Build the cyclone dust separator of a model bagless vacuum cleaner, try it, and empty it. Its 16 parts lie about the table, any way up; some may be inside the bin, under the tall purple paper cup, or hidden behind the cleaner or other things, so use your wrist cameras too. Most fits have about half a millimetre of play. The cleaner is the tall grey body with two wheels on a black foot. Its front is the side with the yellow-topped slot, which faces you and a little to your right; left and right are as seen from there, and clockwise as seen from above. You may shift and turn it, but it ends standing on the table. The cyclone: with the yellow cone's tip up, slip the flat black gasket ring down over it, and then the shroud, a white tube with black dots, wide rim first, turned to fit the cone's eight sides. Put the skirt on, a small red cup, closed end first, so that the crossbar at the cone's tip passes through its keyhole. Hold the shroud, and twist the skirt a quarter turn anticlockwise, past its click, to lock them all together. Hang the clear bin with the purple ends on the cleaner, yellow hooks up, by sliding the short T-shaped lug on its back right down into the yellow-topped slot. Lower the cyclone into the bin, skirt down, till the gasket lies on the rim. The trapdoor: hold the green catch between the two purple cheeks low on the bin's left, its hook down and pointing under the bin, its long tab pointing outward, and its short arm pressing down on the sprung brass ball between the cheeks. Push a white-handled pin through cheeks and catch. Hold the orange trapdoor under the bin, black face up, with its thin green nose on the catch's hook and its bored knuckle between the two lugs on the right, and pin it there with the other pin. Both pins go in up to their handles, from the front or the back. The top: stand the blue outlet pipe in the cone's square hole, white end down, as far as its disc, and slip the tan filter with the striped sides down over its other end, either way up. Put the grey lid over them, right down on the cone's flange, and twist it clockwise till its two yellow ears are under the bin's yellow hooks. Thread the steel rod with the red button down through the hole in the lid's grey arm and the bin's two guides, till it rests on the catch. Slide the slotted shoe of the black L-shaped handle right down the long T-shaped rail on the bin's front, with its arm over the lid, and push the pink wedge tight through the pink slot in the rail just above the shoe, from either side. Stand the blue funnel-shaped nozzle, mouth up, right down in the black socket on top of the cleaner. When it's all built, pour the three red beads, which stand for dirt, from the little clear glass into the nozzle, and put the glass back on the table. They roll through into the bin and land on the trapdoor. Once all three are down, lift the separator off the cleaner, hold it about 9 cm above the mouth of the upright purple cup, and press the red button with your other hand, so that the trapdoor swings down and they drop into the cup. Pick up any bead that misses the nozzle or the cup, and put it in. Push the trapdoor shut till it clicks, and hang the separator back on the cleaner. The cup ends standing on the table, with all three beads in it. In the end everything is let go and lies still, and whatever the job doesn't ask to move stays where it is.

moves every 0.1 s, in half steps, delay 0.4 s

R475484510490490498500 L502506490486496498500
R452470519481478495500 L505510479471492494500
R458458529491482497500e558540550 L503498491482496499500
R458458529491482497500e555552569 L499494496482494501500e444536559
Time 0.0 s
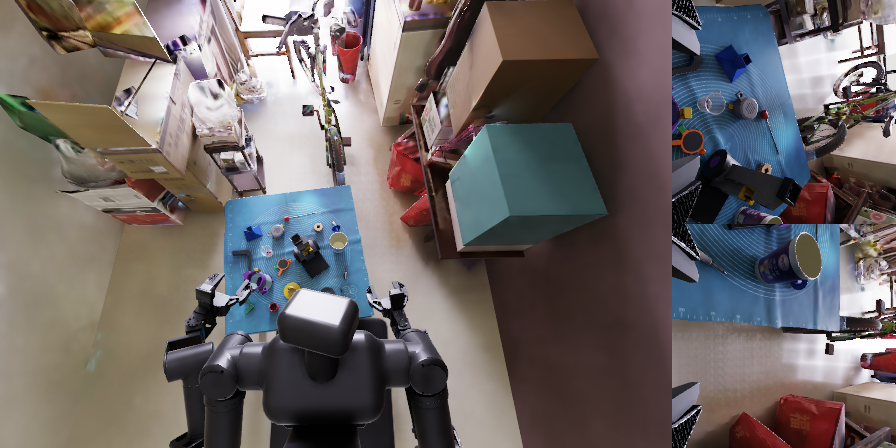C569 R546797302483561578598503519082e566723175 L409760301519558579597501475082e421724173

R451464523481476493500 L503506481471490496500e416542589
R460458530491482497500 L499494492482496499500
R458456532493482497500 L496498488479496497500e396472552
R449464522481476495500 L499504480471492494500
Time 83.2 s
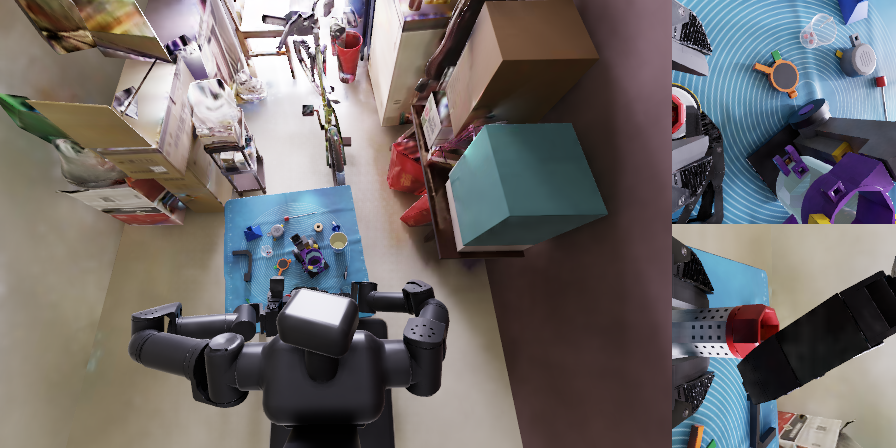C569 R448815280404528500499500600040e574744270 L448800292500587550600501498053e369711247

R531460479480510517490
R545460479473512520490
R547452491469512523490
R548456507471514523490
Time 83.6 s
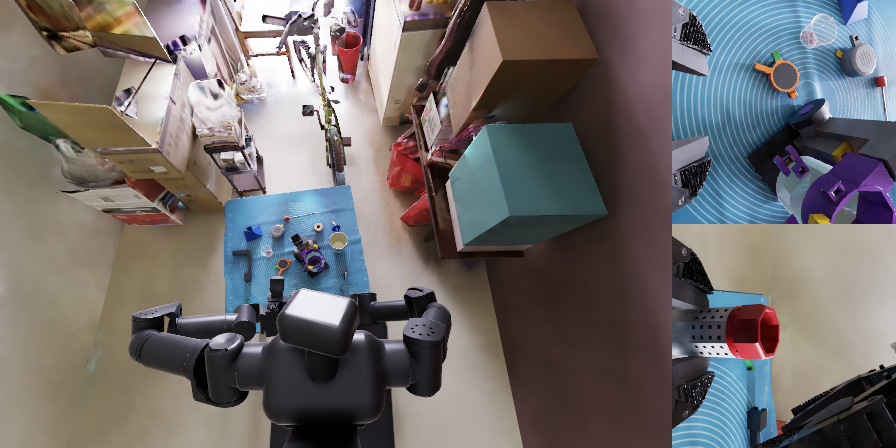C569 R448814268404527499499502600040e577745266 L448800292500587550600501498053e369711247

R549460515473514522490
R545460520471514523490
R546462523471514521490
R543462530473514520490
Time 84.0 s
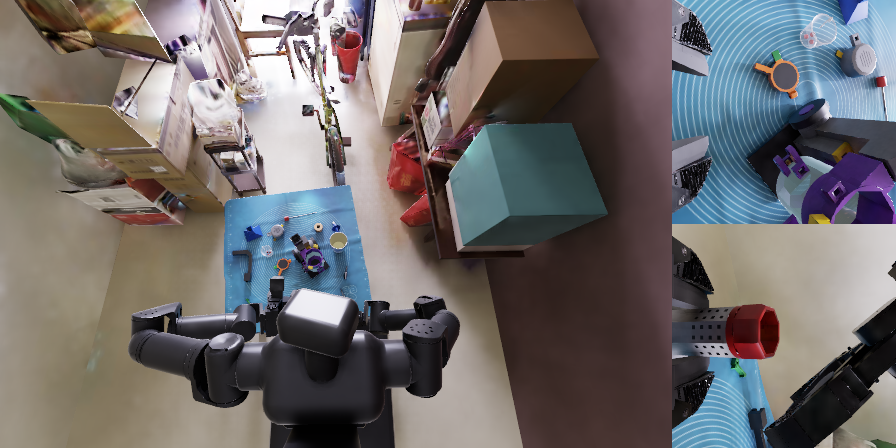C569 R458808264401515502506522597040e584744260 L448800292500587550600501498053e369711247

R541462534473514522490
R538462539473514524490
R536466541473514522490
R537466543473514520490
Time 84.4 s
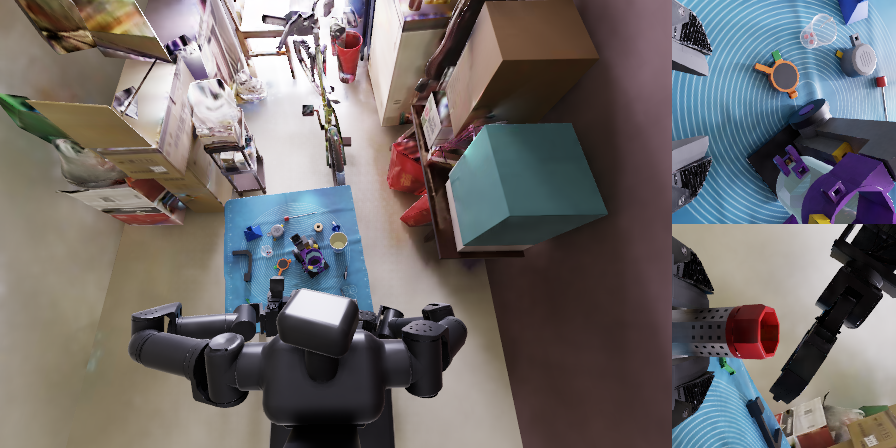C569 R469802267400503509510545589040e589743254 L448800292500587550600501498053e369711247

R535466545473514522490
R533468548471514523490
R534468550473514522490
R534468552473514520490
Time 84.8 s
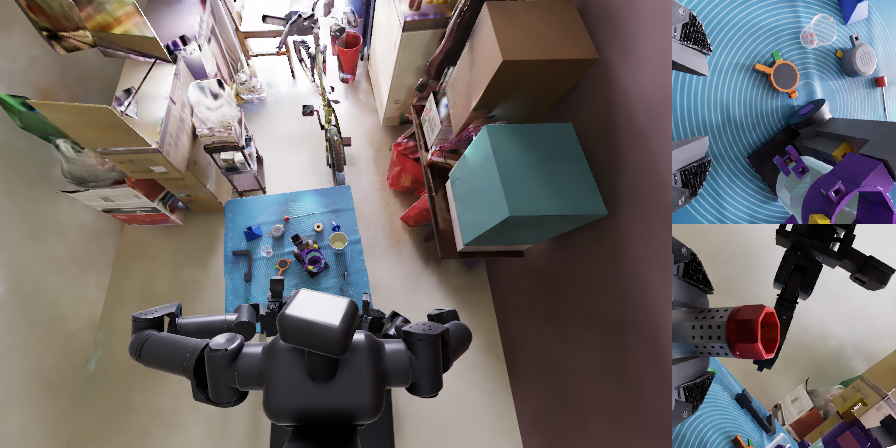C569 R478797273402492519509564576040e593742251 L448800292500587550600501498053e369711247

R530470552473514520490
R526472551473514522490
R522474551473514522490
R518478550473514520490 L503492495510512502500
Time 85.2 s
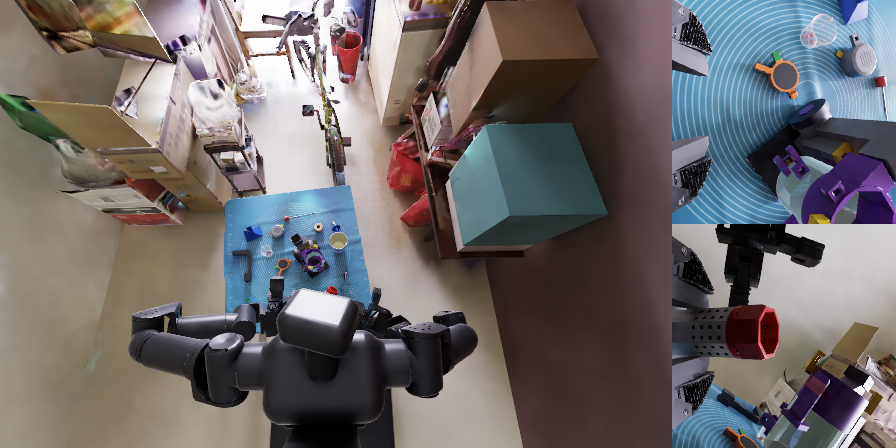C569 R486793282406484531505581558040e596740249 L448800292500587550600501498053e369711247

R513480549473514520490 L505484493521526505500
R507484545473512522490 L508486487521530505500
R503488544475512522490 L506486487521528507500
R492494542475514520490 L510486488521530507500
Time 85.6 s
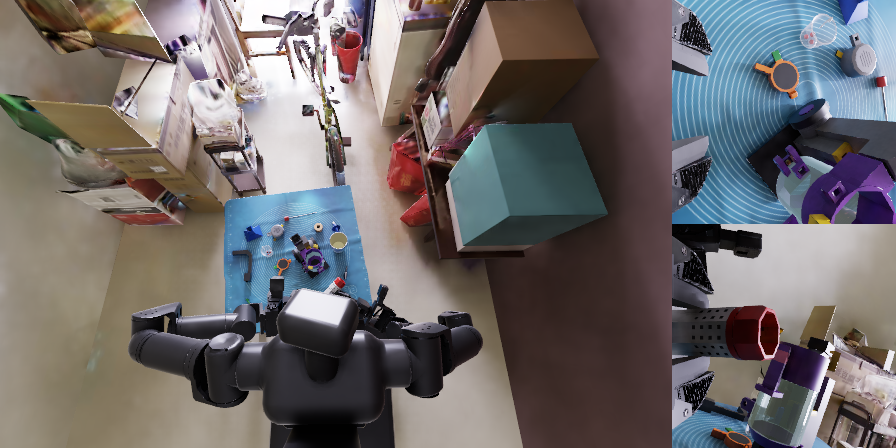C569 R492790291412480544498592538040e599738248 L448800292501586551600501496053e369710246

R483498537473514520490 L514486488521530507500
R472502532471512521490 L515486492523530507507
R468506531473514520490 L517488491521530505507
R479502519486508512490 L515490492521528507511
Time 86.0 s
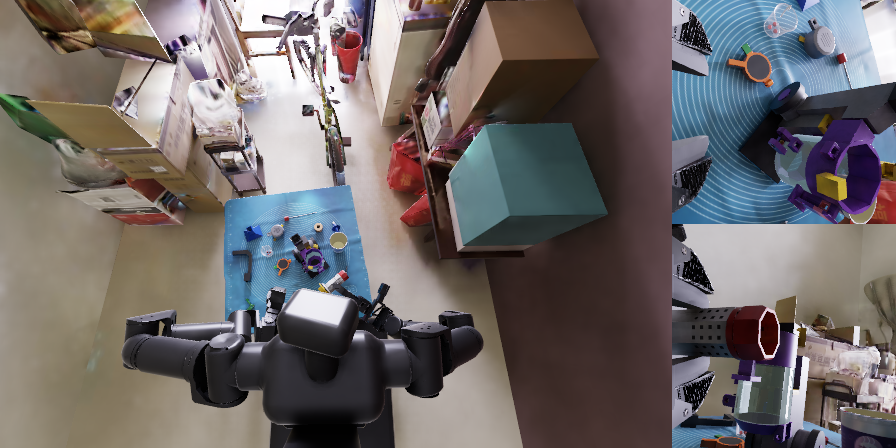C569 R495790299420479556487597518040e598738248 L449796291509576564597508476053e367708242

R491496509 L517490493523528507508
R502496512 L521492493521530507508
R500494512 L521492493521530507505
R500494512 L522490497523530507508
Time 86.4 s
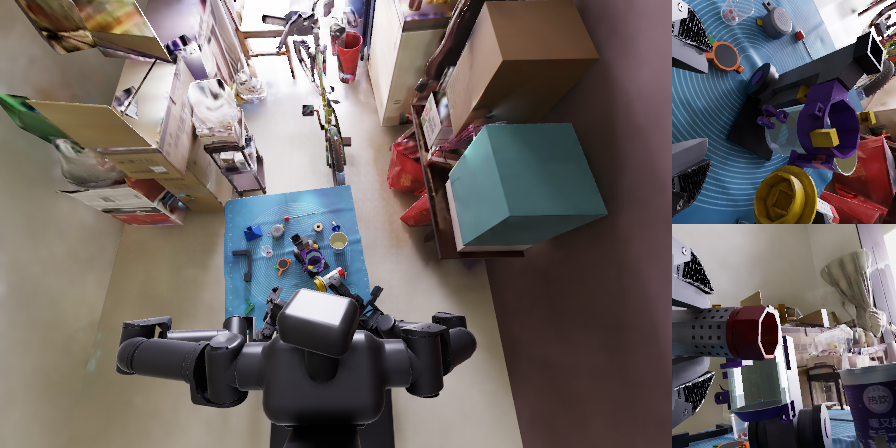C569 R490792303427481566475597500040e594741247 L453793290521565573589518458059e366705239

R500494512 L522492499523530507507
R500494512 L524492500523528507507
R499494508 L524492500523528507500
R499496504 L526494500523530507500
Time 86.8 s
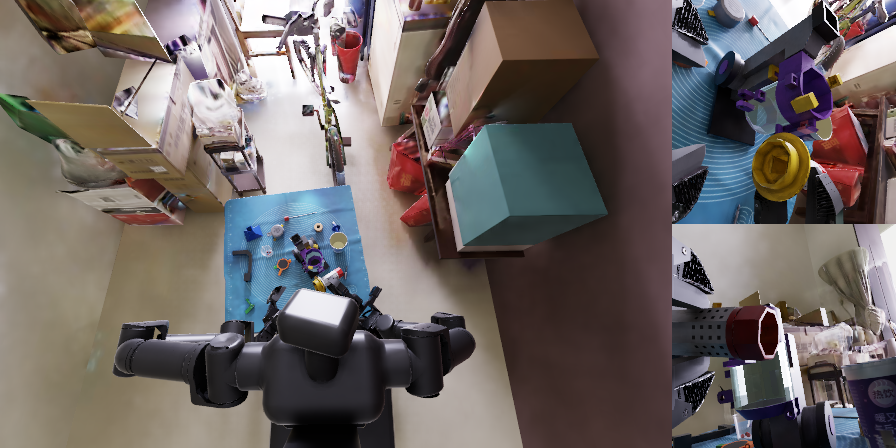C569 R489793303427481566474597499040e594742247 L457790289534554577577531444068e366704238

R498496502 L527494502523530507500
R498496502 L527494504523530507500
L527494506523530507500
L527496506523530507500
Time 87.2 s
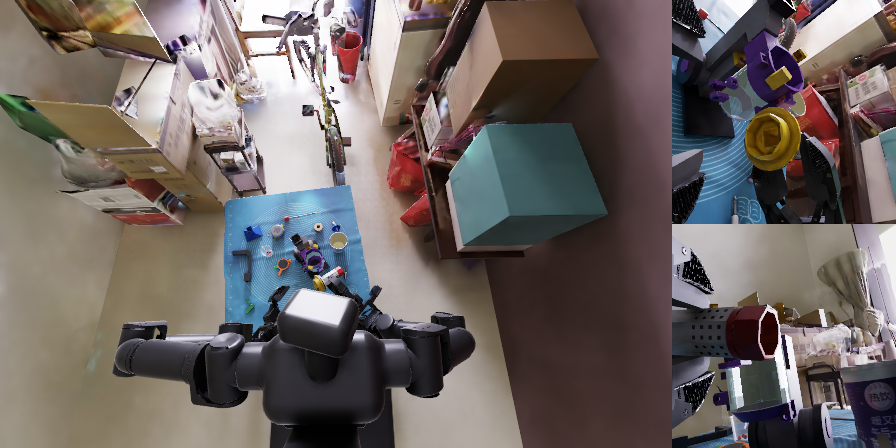C569 R490792304428481566474597499040e594742247 L462789289548543576562545436075e366705238

L525496506523530505500
L515496504514518502500
L513498506512516502500
L519498505515520504500
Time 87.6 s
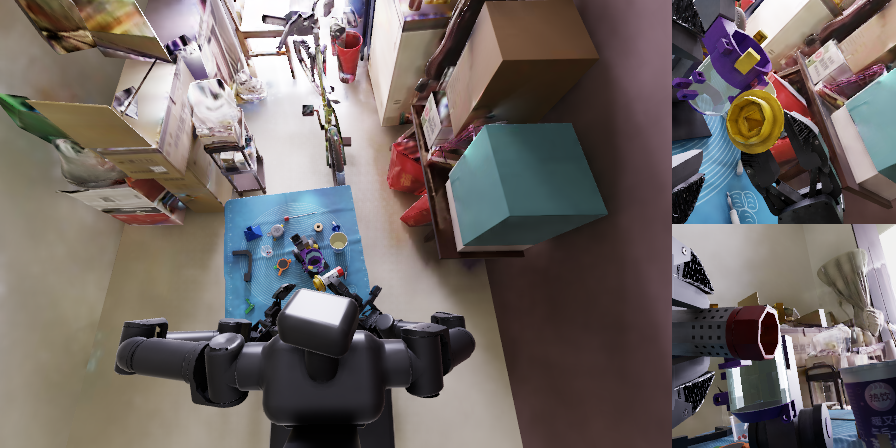C569 R490792304428481566474597499040e594742247 L467788290562533571545559433075e366705240

L515498508515518504500
L511496504508510501500
L509498505508510501500
L513500504510514502500
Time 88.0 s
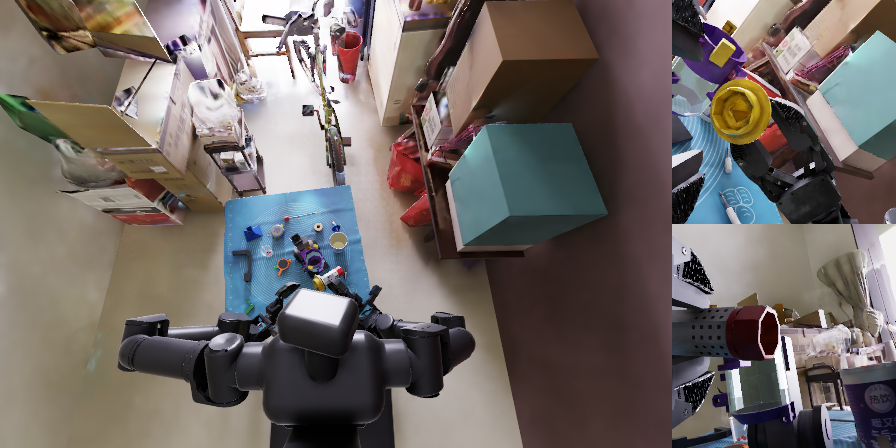C569 R489792304428481567474597500040e594742247 L470787290572528564533568434075e366706242

L511500506513516504500
L513498506512516502500
L509498505508510501500
L504498501
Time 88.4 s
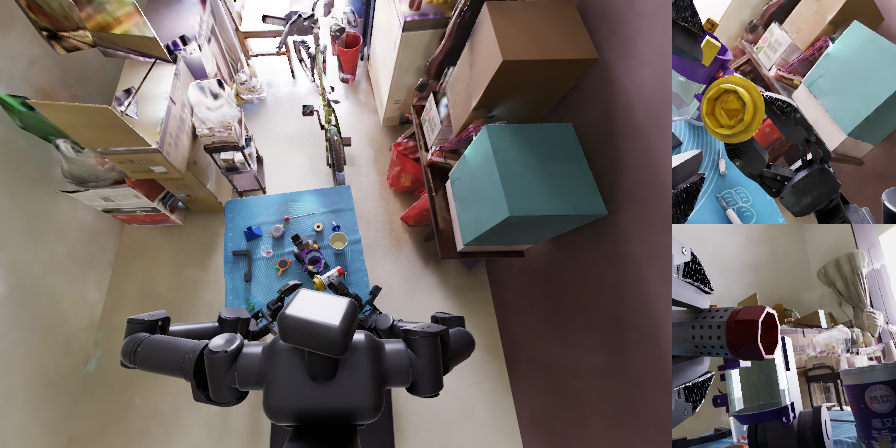C569 R489792304428481567474597500040e594742247 L472787291577525559526573437075e367707243

hold
hold
hold
hold
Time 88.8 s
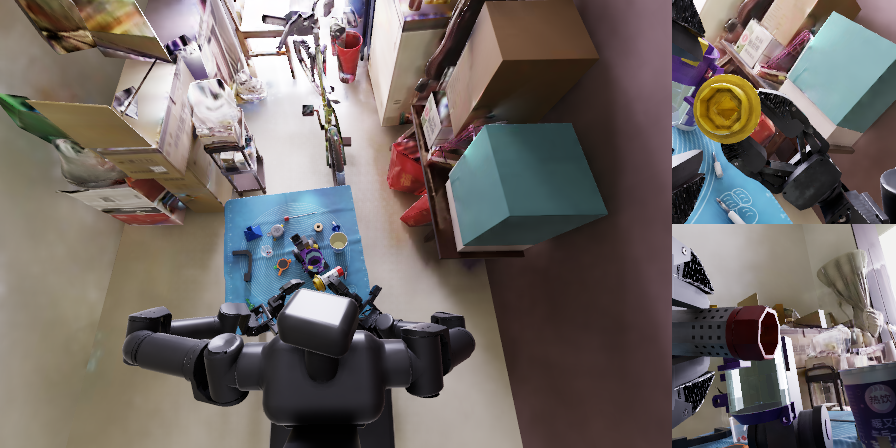C569 R489792304428481567474597500040e594742247 L474787292581522555520577440075e368708245

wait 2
L515504508
L526508514
L520506513
L516506512
L516508512502498502500
L516504512
L511502506
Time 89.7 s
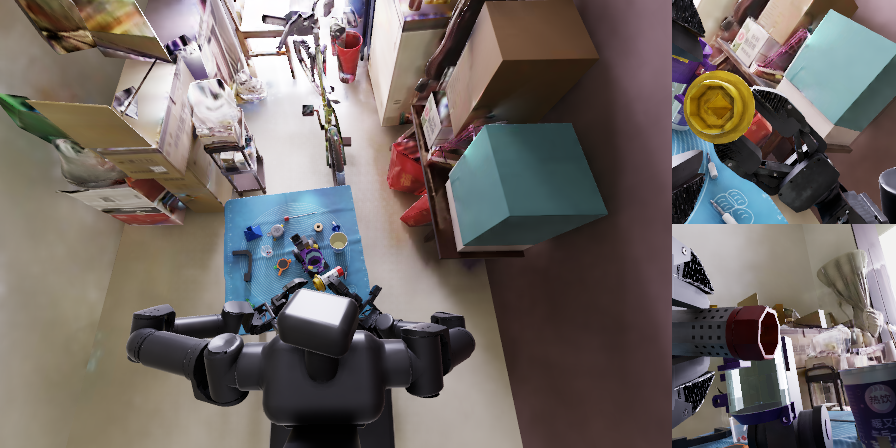C569 R489792304428481567474597500040e594742247 L477788293581522554519577440075e369710247

L509504507
L509504507
L507504507
L505504503
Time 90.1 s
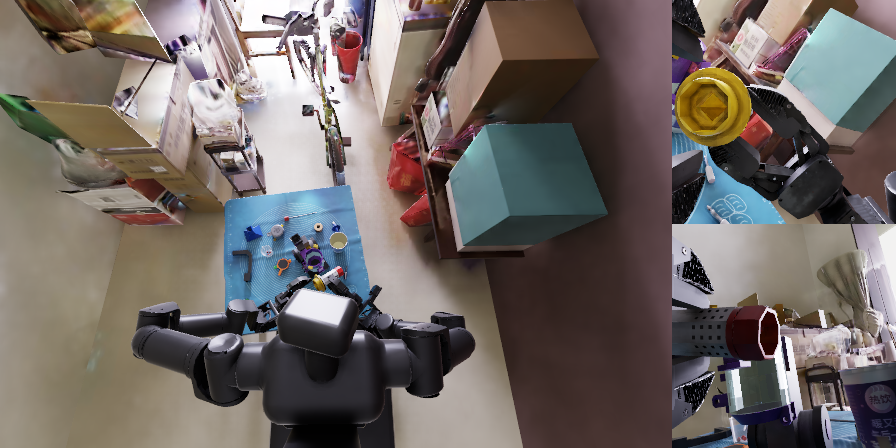C569 R489792304428481567474597500040e594742247 L480789295581522555519578441075e370712249

L505504505
L505504505
L505504507
L503504506
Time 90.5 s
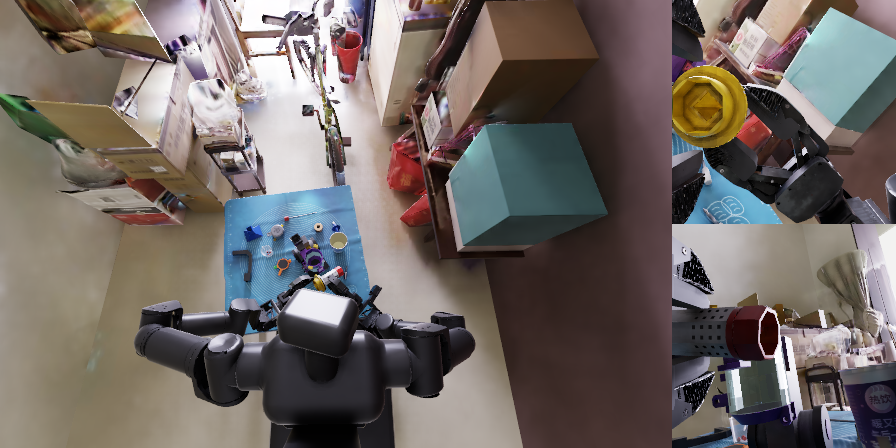C569 R489792304428481567474597500040e594742247 L482789296581521555519578441075e371714250

hold
L498502502500500500460
L498500502500498500460
L500500500500498500460
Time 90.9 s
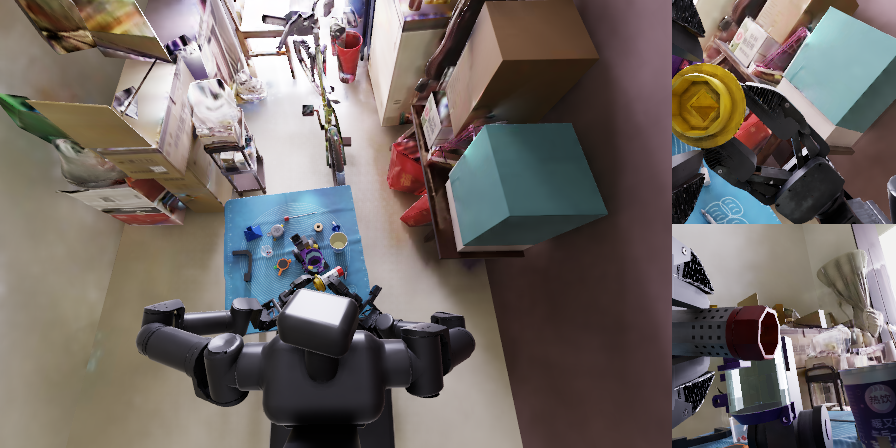C569 R489792304428481567474597500040e594742247 L483790297581521555519578441075e372715250

L500500500500500500460
L500500500500500500460
L500500500500500500460
L500500500500500500460
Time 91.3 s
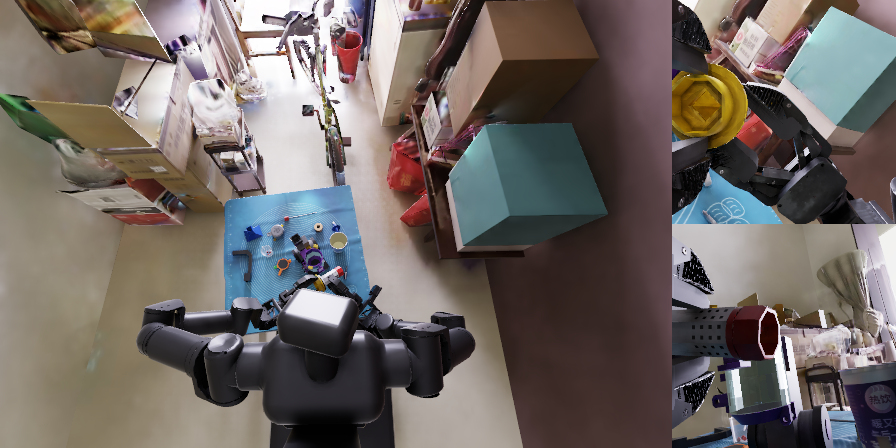C569 R489792304428481567474597500040e594742247 L483790298581522555519578441054e372715251

hold
hold
hold
hold
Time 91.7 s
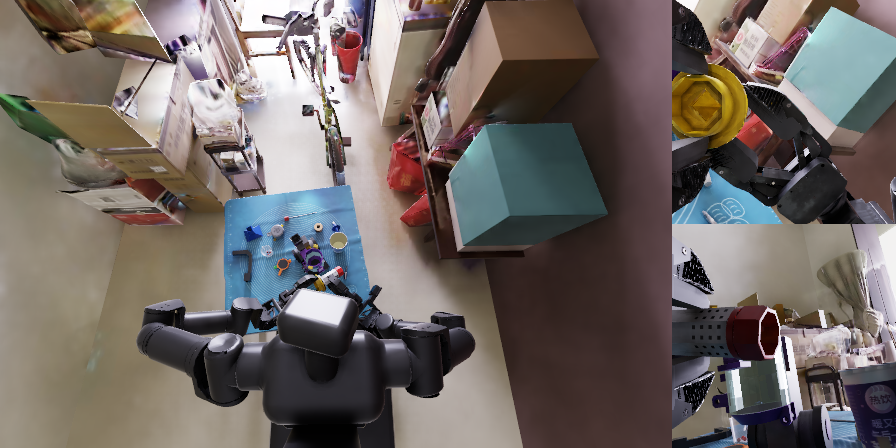C569 R489792304428481567474597500040e594742247 L483790298581522555519578441054e372715251

R500502500500500500524
R500502500500500500524
R502500500500500500521
R502502500500500500511
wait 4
